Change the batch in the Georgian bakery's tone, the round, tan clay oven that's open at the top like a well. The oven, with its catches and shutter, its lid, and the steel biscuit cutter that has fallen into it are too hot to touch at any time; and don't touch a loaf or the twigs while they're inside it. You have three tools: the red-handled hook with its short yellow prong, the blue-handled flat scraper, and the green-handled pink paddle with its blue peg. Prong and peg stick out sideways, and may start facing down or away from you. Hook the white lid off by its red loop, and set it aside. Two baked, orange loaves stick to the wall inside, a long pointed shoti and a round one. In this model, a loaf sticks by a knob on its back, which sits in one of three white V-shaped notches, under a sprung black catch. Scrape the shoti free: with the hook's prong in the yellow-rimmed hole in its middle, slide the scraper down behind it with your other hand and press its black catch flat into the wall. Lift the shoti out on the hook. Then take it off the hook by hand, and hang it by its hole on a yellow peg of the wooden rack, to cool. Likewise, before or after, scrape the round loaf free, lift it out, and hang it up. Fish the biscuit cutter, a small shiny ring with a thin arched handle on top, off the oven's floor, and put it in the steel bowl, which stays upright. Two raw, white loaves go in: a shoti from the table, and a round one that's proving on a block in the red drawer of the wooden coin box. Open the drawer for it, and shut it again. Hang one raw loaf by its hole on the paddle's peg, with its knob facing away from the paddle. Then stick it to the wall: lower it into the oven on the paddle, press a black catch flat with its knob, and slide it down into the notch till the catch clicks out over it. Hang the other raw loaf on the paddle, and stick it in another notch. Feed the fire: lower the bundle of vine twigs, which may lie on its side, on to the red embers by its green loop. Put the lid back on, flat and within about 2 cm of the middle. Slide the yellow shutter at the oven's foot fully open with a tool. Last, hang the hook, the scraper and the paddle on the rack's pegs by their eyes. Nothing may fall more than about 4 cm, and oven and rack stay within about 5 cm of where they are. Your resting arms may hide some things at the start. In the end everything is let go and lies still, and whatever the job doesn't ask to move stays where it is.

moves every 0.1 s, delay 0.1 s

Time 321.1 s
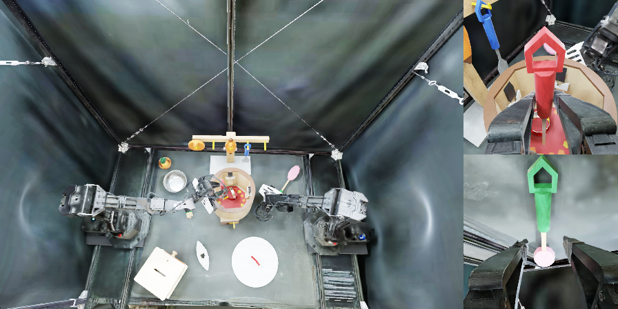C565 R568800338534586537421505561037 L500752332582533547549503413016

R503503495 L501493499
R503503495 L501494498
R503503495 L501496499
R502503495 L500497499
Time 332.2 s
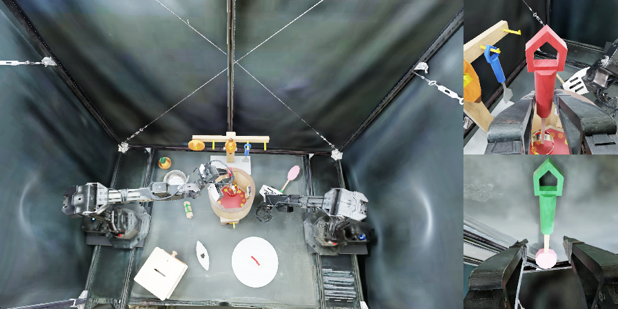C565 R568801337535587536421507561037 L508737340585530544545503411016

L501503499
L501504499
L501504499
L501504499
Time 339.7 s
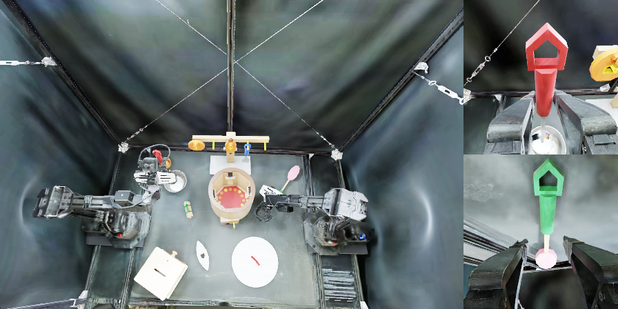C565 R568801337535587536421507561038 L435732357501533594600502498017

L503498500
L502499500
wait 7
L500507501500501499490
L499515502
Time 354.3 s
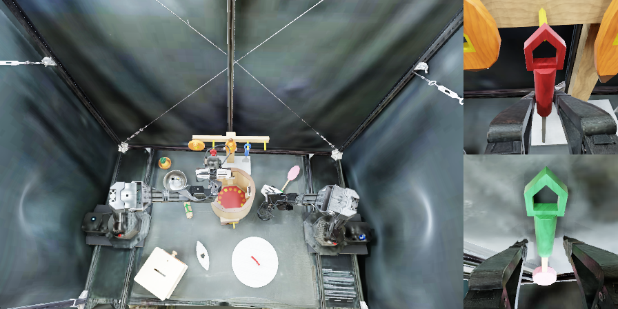C565 R571811341533587537420504561038 L487761372499533594600503500016

L504479497501501493490
L504480497501501494490
L503482498501501494490
L503487499501501496490
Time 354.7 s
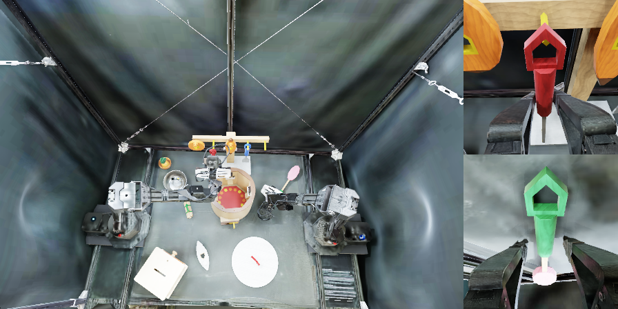C565 R571811341533587537420504561038 L487760372500533594600502500016

L502490500501500497490
L501493500501500498490
L500496501501500499490
L501495501
L501494500
L500493500
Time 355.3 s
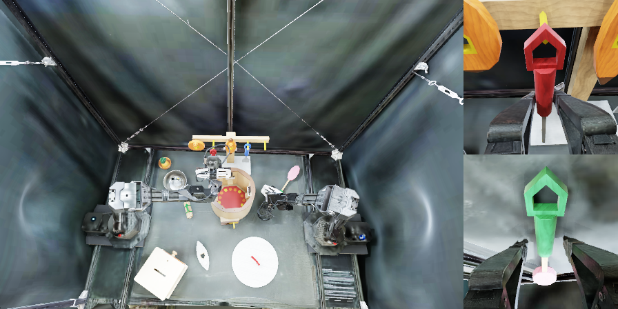C565 R571811341533587537420504561038 L487761372500533594600503500016

L500493500
L501493500
L500493500
L500493500
L500492500
L500493500
L500493500
L500493500
L500494500
L500494500
L500496500
L500497500
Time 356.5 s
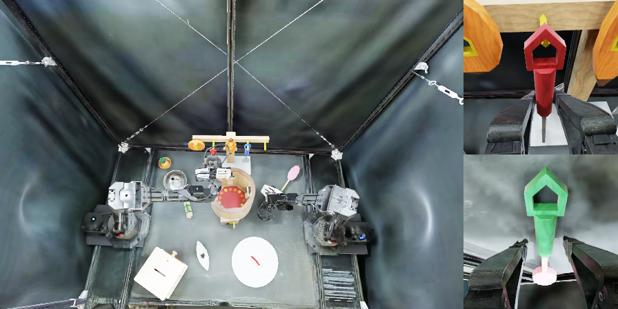C565 R571811341533587537420504561038 L487760372500532595600502499016

L500497500
L500497500
L501497500
L501498500
L501498500
L501498500
L501498500
L501498500
L501498500
L501498500
L502496503
L503494505500500498490
L502494507
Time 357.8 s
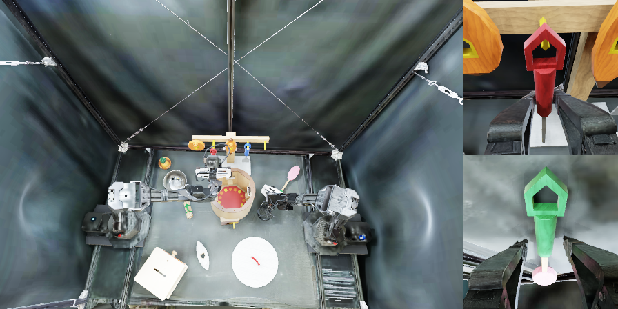C565 R571811341533587537420504561038 L487759373500532595600501499016

L500495508
L500499509
L500501509500500501490
L499502509
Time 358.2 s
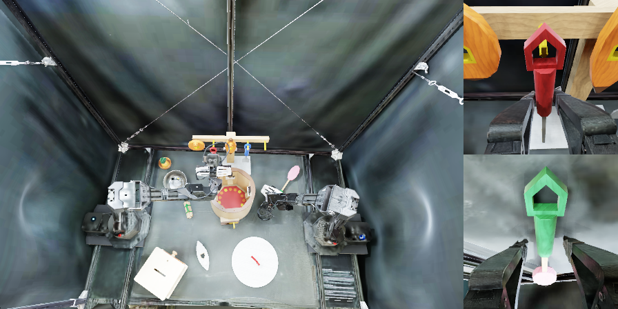C565 R571811341533587537420504561038 L488758374501533595600499499016

L498502511
L497502513
L497502512
L497503510
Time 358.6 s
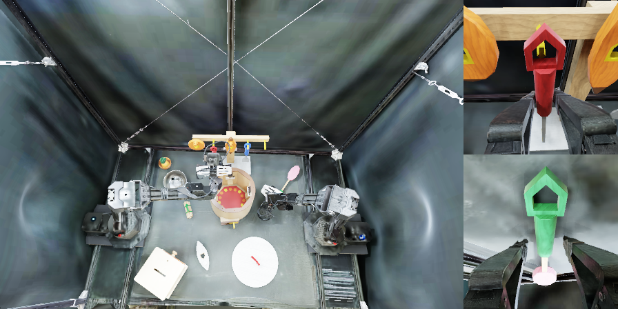C565 R571811341533587537420504561038 L488758375502532595600499498016

L496504508
L495505507
L495506507
L495506507
L495505507500499503490
L495506507500499503490
L495506507500499503490
L495506507
L495506507
L495505507
L495506507500499503490
L495505507
L495506505
L496506505
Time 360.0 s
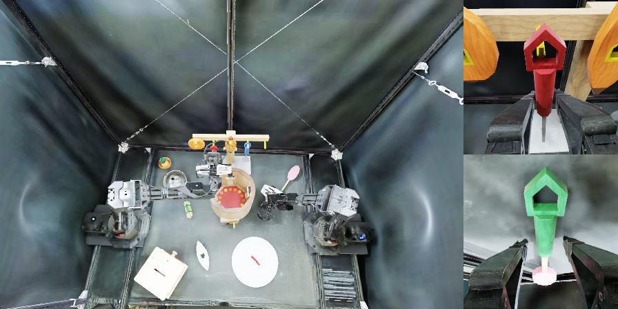C565 R571811341533587537420504561038 L488758376502532595600499498016

L496505505
L496506504
L496506504
L496506504
L496506504
L495506505
L496506504
L496506504
L496506504
L496506504
L496506504
L495509500499499503490
L494513496498499504490
L493514495498498504490
L493507494497498502490
L495501491
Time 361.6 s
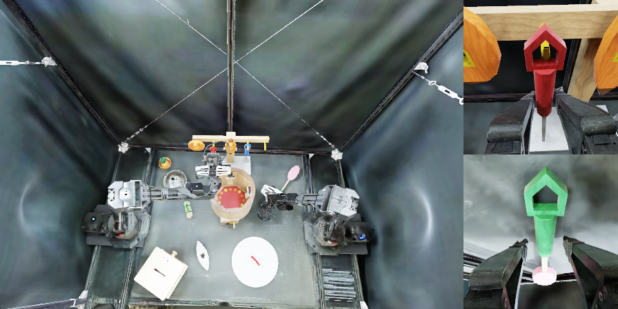C565 R571811341533587537420504561038 L486759375500533594600501499016

L497500492
L499499494
L502501495
L505502496500501499490
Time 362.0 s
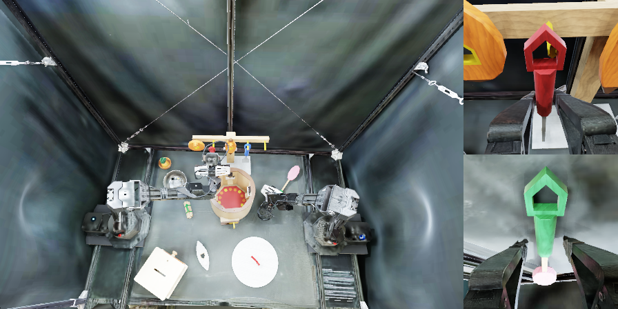C565 R571811341533587537420504561038 L486759375499534594600502500016

L505502496
L504502496
L504502496
L504502496
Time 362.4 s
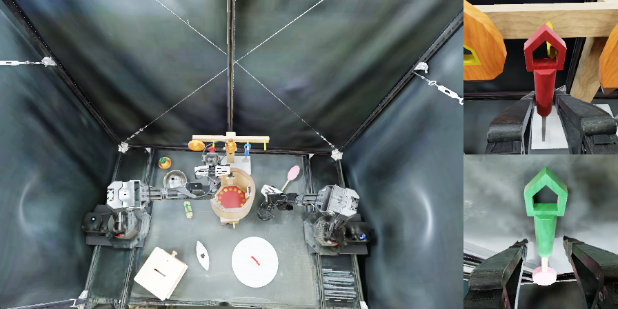C565 R571811341533587537420504561038 L486759375499534594600502500016

L504502496
L504502496
L504502496
L504502496
L504502496
L504502496
L504502496
L503502496
L502501497
L501501499
L501501499
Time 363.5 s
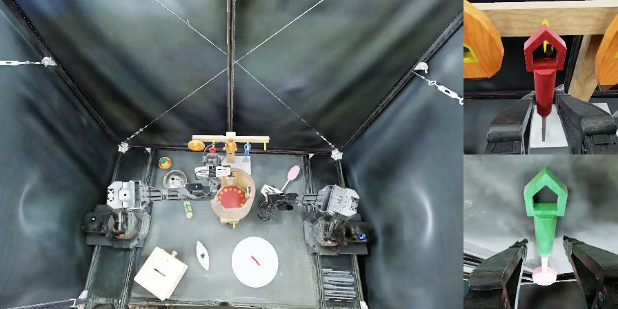C565 R571811341533587537420504561038 L486759374500534594600502499016

L501501499
L501501499
hold
L501501499
L501501499
L501502499
L501501499
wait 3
L503499497
L505497496499501499490
L503497501500501499490
L500497506
L499496508
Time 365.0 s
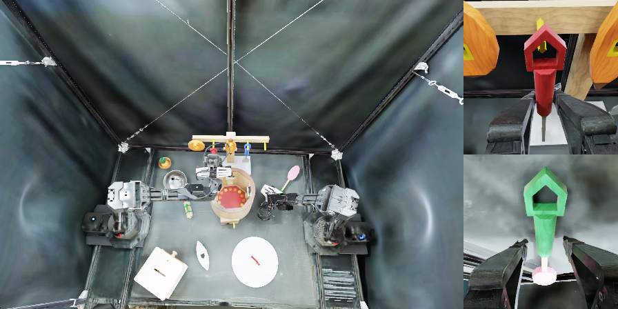C565 R571811341533587537420504561038 L488759373502534594600500498016

L498498509
L497500511501499501490
L497501510
L497502509
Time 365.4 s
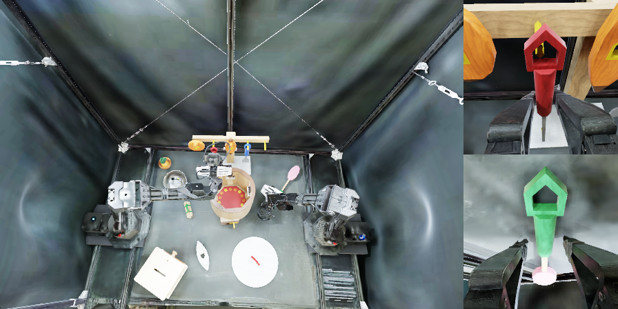C565 R571811341533587537420504561038 L488759375502534594600500498016

L497500509
L497500509
L497499507
L497500505
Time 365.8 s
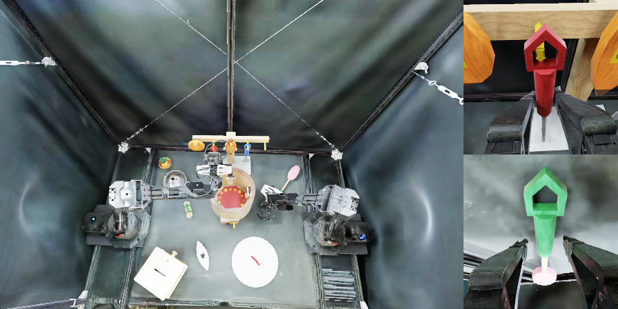C565 R571811341533587537420504561038 L488759376502534594600500498016

L496499503
L496499504
L496499504
L496499504
L496499503
L496499503
L496500503
L496500503
L496500503
L497499503
L496500503
L497500502
L497499502
L497499502
L497499502
L497500501
L498499501
L498499501
L498499501
L498499501
L498499501
L498499501
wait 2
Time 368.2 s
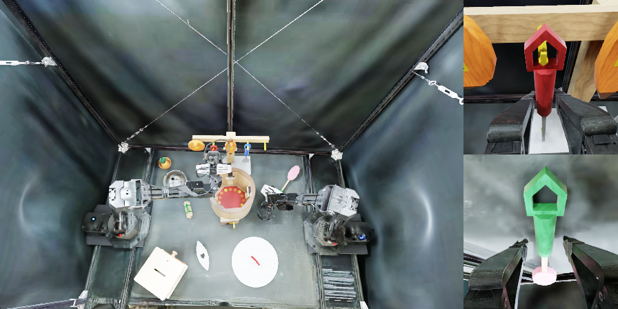C565 R571811341533587537420504561038 L487759377501533594600501499016

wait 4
R502501500500500501500 L500502504499500500490
R504502500500501502500 L499505508
R503501500 L499505511
R504501500 L499506512499499501490
R503501500 L499512506
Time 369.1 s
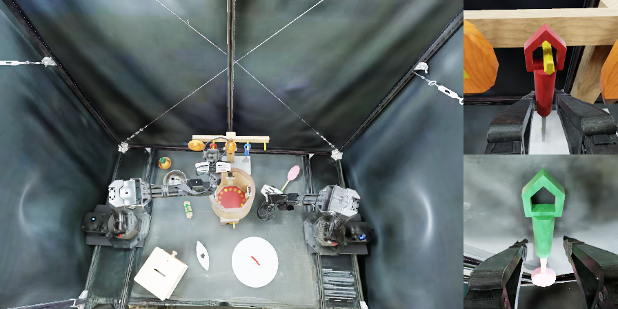C565 R570811341531588537420502560038 L486760380500534594600501499016

R502500500 L499518502499500502490
R502500500500501499463 L501516500
R502500500500501499463 L501512500
R499493500500500500476 L502508499
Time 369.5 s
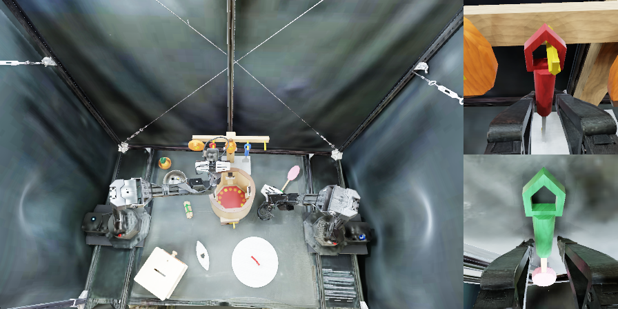C565 R570811341531587537420503561017 L486761381500534594600502499016

R497486501500500501484 L503504500499500499490
R495477501500500502484 L503505500499500499522
R497473501500500502484 L503504499499500499522
R498471500 L501500489499499500518
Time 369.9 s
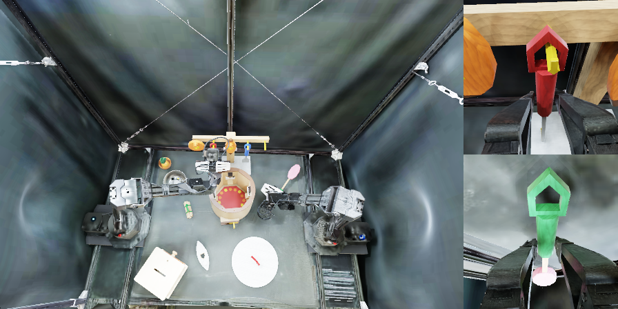C565 R570805341530588537420502560017 L486761381501534594600502499034

R499471501 L499495478
R500474501 L501490466
R499477501 L503488458499502501500
R500486501 L498491461497505506500
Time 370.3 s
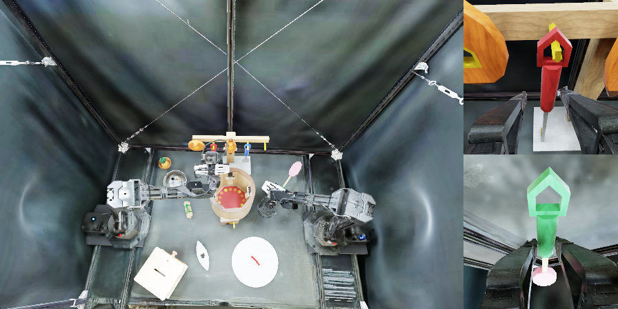C565 R570796341530588537420502560017 L485758373499534594600502500037

R499494501 L492495467495507510500
R501499501500501499490 L485499470493508514500
R503501500 L481500468491509516500
R503501501 L480502465491510518500
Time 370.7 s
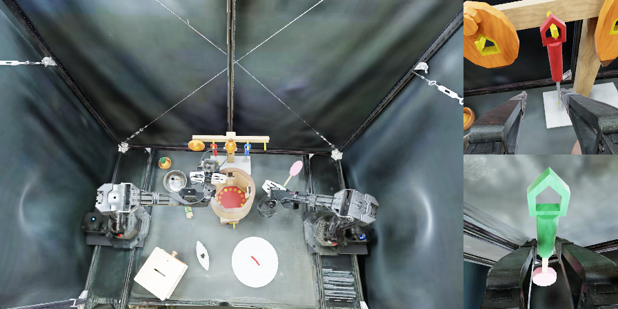C565 R570795341531588537421502561017 L480756362502540592598519490037

R502502501 L480503464491511518500
R502502501 L481506464490511518500
R502502500 L482508465490511517500
R502502500 L485510468491512517500
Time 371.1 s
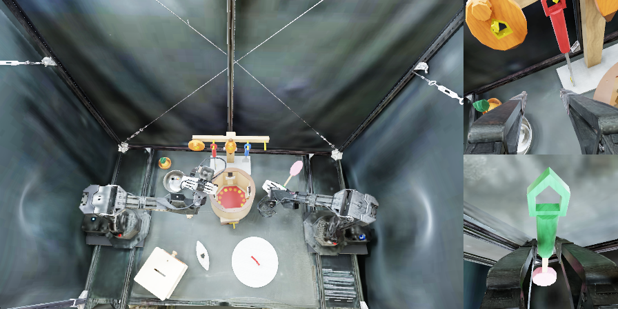C565 R570795341531588537420502561017 L472756351503550587589538475037

R502502500 L487511469491512517500
R502502500 L491513471491512516500
R502502500 L494515473491513516500
R502502500 L498517474492514515500
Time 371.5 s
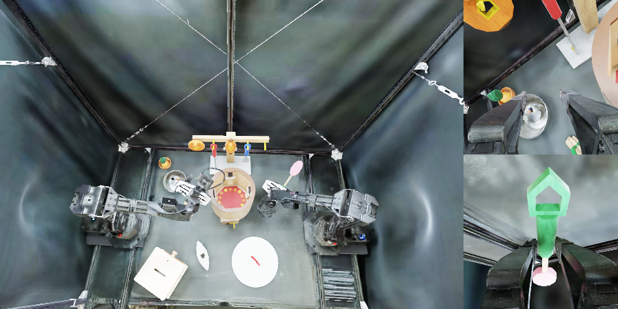C565 R570795341531588537421502561017 L467759342505558581574552458037

R502502500 L501518474492514515500
R502501501 L505523473491515516500
L508526473491515516500
L513526471491516514500
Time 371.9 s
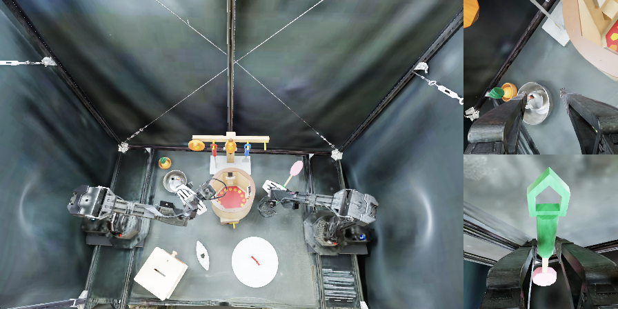C565 R570795341531587537421502561017 L467764335508566575554560441037

L518524469491516512500
L519526466491517512500
L520528464491517512500
L519530462491516512500
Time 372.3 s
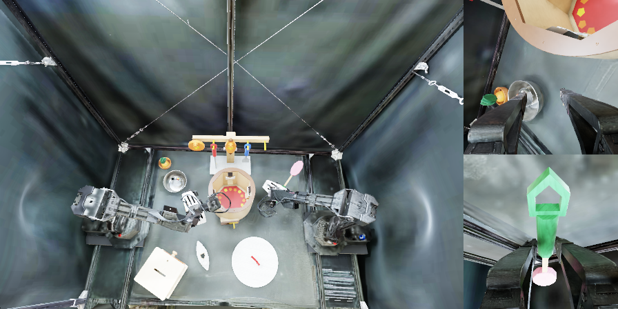C565 R571795341531587537421502561017 L471771325511574567530561427037

L518531462490516511500
L514522472493511507500
L514522472493511507500
L514525468492513509500
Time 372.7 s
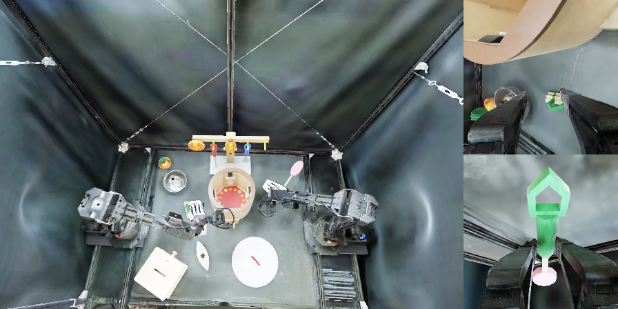C565 R571795341531587537421502561017 L474779316512580559511558419037

L512521473493510507500
L511520473493511507496
L512522472492513508500
L513523470490516510500
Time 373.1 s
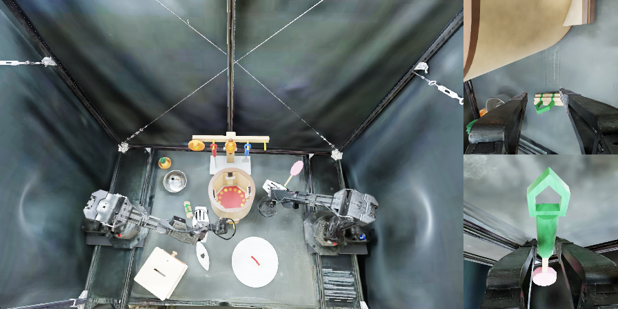C565 R571795341531587537421502561017 L477785308511585551492552415034

L513522470489517510500
L512519474489516510500
L511517477489515509500
L511514477489516508500
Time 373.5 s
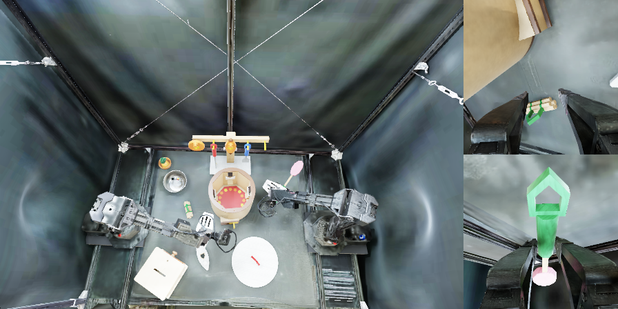C565 R571795341531587537421502561017 L479791300509592539466540415034

L511513476489516508500
L510510472489517507500
L508509468490518507500
L506508463490518506500
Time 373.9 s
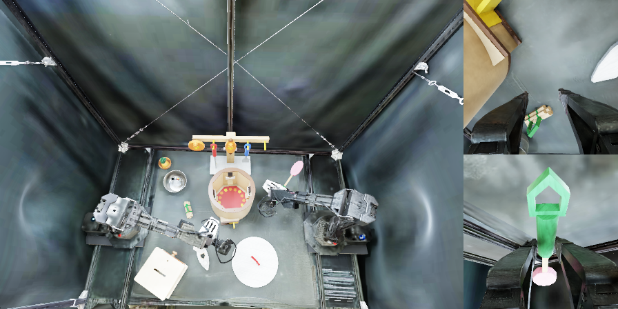C565 R571795341531587537421502561017 L481793293507596528444527421034

L504508458491519506500
L501507453491520506500
L498508452492520506500
L496508450492519506500
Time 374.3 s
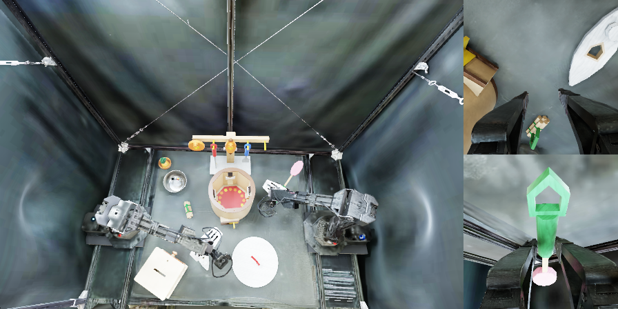C565 R571795341531587537421502561017 L480794280505598518424515436034

L496508454493517505500
L497507463494513504500
L498507469495511503500
L499507472495509503500
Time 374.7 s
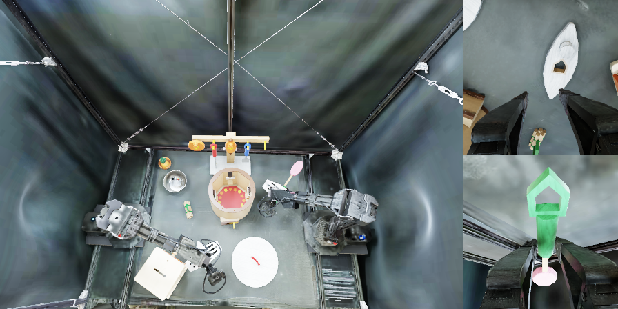C565 R571795341531587537421502561017 L478796269502599512413508451034

L499507473495508503500
L499507476496507502500
L500506481496505502500
L501506483497504501500
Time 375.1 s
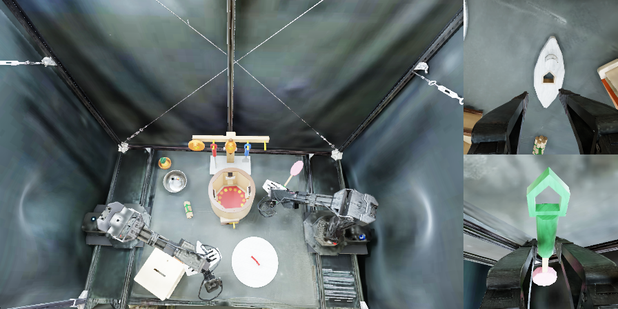C565 R571795341531587537421502561017 L477797264500600509409504459034

L500506483497504501500
L500505482497505501500
L501505482496505501500
L501505486497502501500
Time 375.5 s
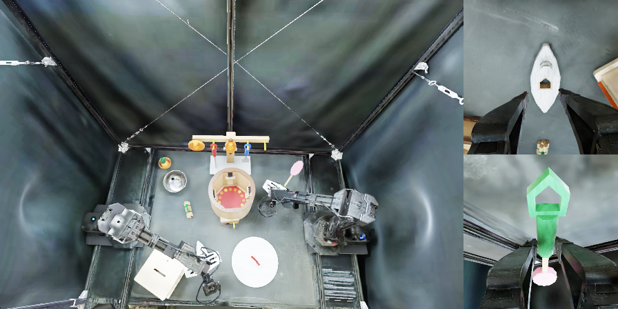C565 R571795341531587537421502561017 L477798261500600508407503464034

L501504489
L501504492
L500504494
L499504494
L499504494
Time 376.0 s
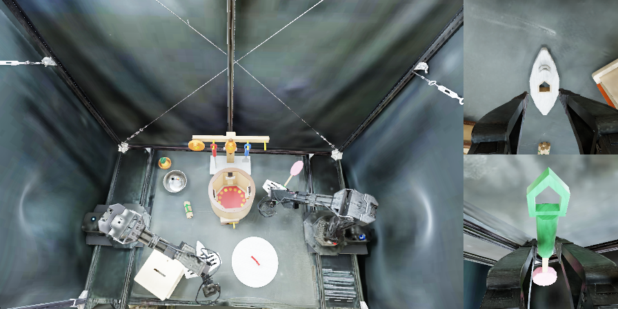C565 R571795341531587537421502561017 L477798260500600507407502465034

L499503494
L499504494
L499504494
L499504494
L499504494
L499504494
L498504494
L499504494
L499504494
L499503494
L499504494
R492496494498501503490 L497510494499499502500
R485493488495502506490 L494516493
R479490479491503511490 L493519492499499503500
R477488473489503515490 L493520491499498503500
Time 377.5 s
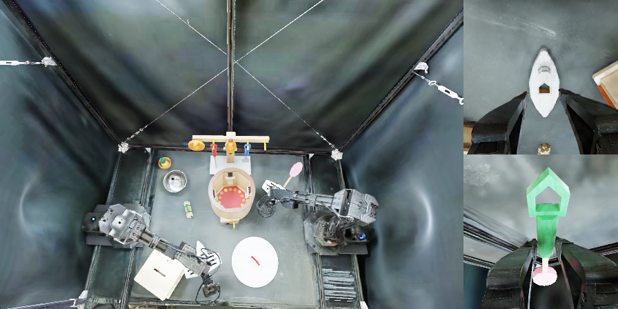C565 R568794338527591531423501563017 L476800261499600507406502465034

R476487468487504517490 L494519491
R476486466487504518490 L495519493
R475484464486505518490 L496518494
R474483463486505517490 L496518494499500502500
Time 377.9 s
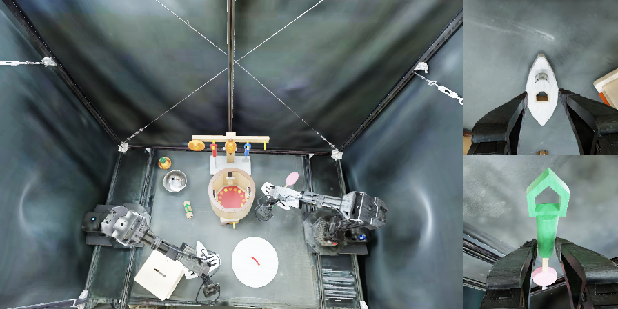C565 R561790328510598516426496568017 L476805260498600507407501464034

R481487473490503512490 L496514495
R480485474489503511490 L497510495
R478483471488504511490 L497508495
R479484473489503510490 L497507495
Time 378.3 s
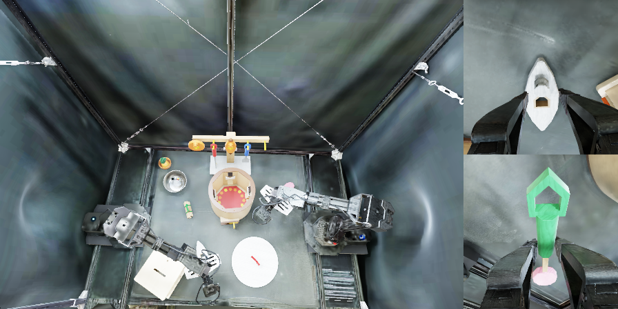C565 R554786318497600503431496572017 L475807260498600507407501464034

R477480474489503510490 L499503497500500500500
R474477473488503512490 L500500497500500499500
R475477475488503511490 L500499497
R473474478488504512490 L500499496
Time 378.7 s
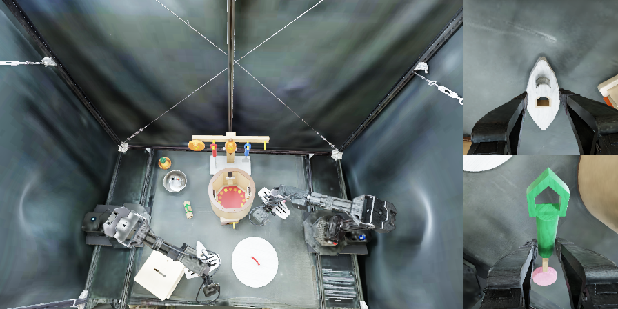C565 R547781310486599491434498575017 L476806261498600508406501465034

R470470480488504514490 L499499495
R474473484490504512490 L499500495
R474472484489504513490 L499500495
R471470484488504514490 L500500494
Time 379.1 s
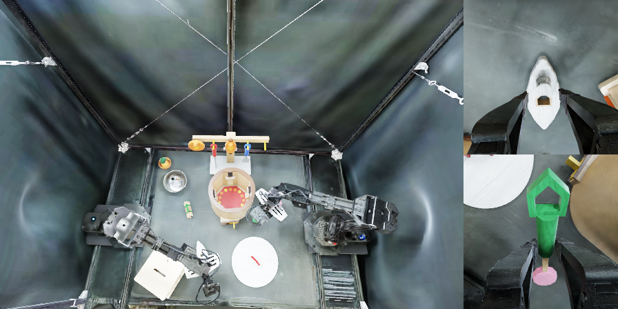C565 R539773304473594480437499578017 L476806261498600508406502465034

R474472486490504513490 L499500495
R472473484489504512490 L500500495
R469473480487504513490 L500500495
R472477482488503511490 L500500495
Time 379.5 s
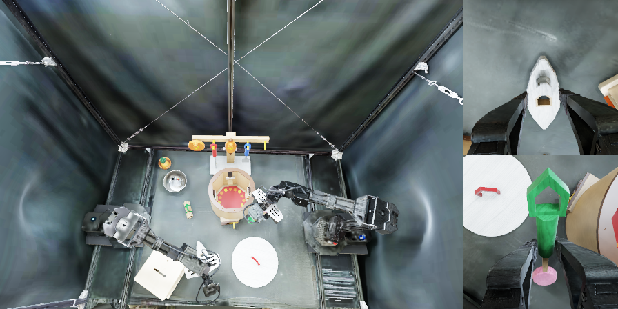C565 R530765299459586470441501581017 L476806261498600508406502465034

R471476482488504511490 L499500495
R469472481487505512490 L500500495
R471474482489504512490 L499500496
R471472484489504512490 L499500496
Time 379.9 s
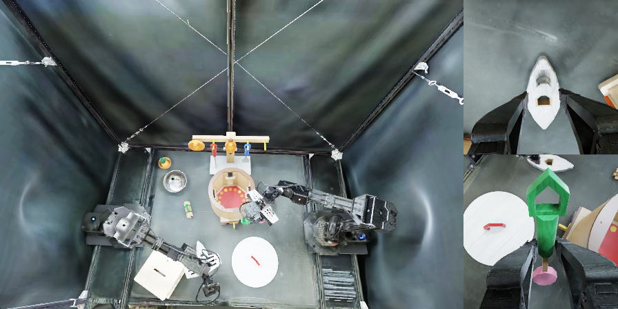C565 R522758294448576462445504584017 L476806261498600508406502465034

R469469485489505513490 L500500495
R470468486490505513490 L500500495
R469466488491504513490 L499500496
R468464490492503514490 L500500495
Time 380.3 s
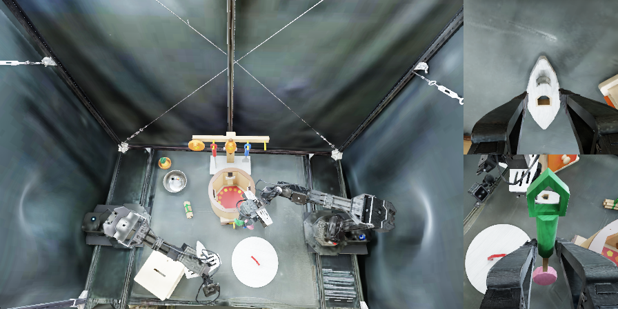C565 R513750291436565458449505586017 L476806261498600508406502465034

R467462492492503514490 L499500496
R468462495493503514490 L499500496
R471465497494503513490 L500500496
R475468499495503512490 L499501496
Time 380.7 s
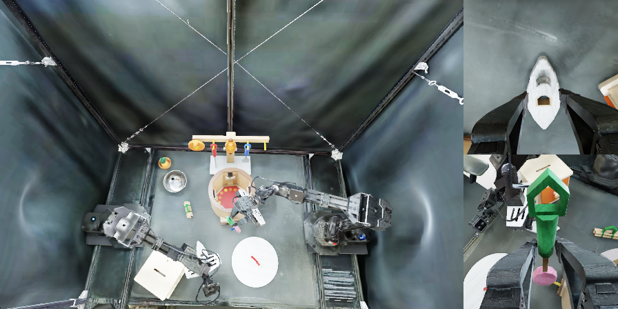C565 R503740291426552457452503588017 L476806261498600508406502465034

R480474499496502509490 L500500496
R485479498497501507490 L500500495
R487481498497501506490 L499500496
R488483498498500506490 L499500496
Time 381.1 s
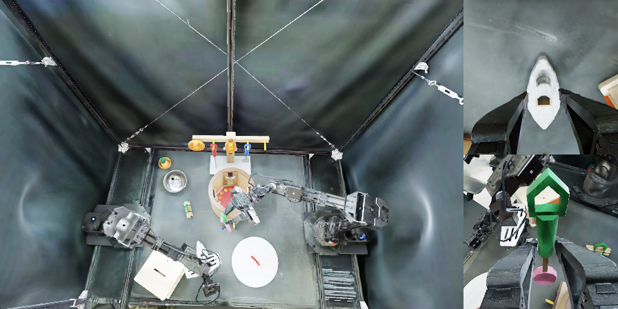C565 R498735291421545458453501588017 L476806261498600508406502465034

R489483498498500506490 L500500496
R490485498498501505490 L500501496
R491485499498501504490 L499500496
R492486498498500504490 L500500495
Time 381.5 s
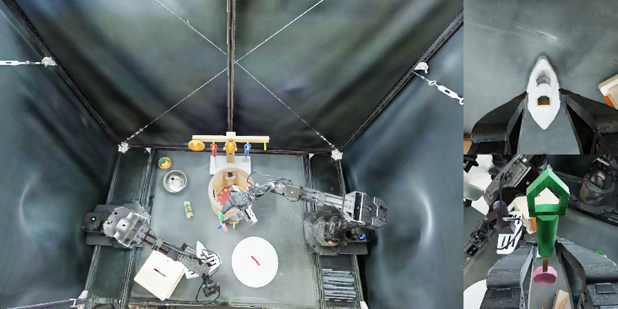C565 R495732292420542458454500589017 L476806261498600508406502465034

R494489498498500503490 L500500495
R497491498498500502490 L499500496
R499493498 L500500495
R500495498498501501490 L500500496
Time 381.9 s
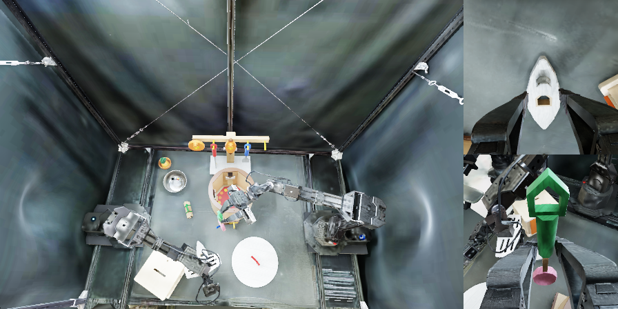C565 R494732292419541458454500589017 L476806261498600508406502465034

R501495498 L499500496
R501495497 L500500495
R500495497 L499500496
R501494497 L500500495
R500493498 L500500496
R500493497 L500500495
R500493497 L499500496
R500493497 L500500495
R500493497 L500500496
R501494498 L499500496
R501495499 L500500495
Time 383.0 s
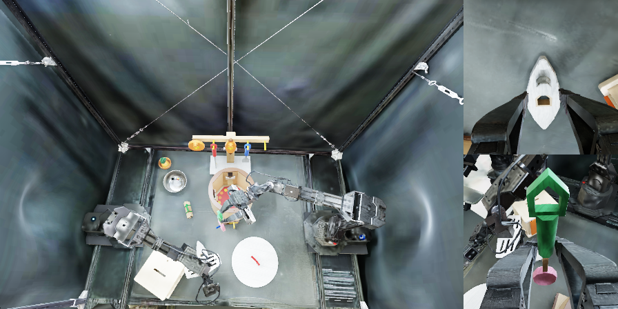C565 R494731292419541458454501589017 L476806261498600508406502465034

R500497499 L499500496
R500498499 L499500496
R500498499 L499500496
L500500496
L499500496
L499500496
R500498499 L499500496
L499501496
L500500496
L499500496
L500500495
L500500495
L499505493
L499510491497499500500
L496515493498499501500
